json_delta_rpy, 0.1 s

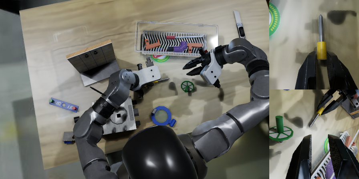R 203 -231 90, 17 76 -63, 80 26 54, 21. L 233 -123 19, -17 -60 -78, -97 22 4, 12. Camera 100 19 931, 15 -8 -99, -46 -89 0

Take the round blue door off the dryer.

{"right": {"position": {"x": 0.2, "y": 0.3, "z": 0.0}, "rotation": {"roll": 0.1, "pitch": 0.0, "yaw": 0.1}, "grip": 0.26}, "left": {"position": {"x": 0.5, "y": -0.2, "z": -1.3}, "grip": 0.00}}
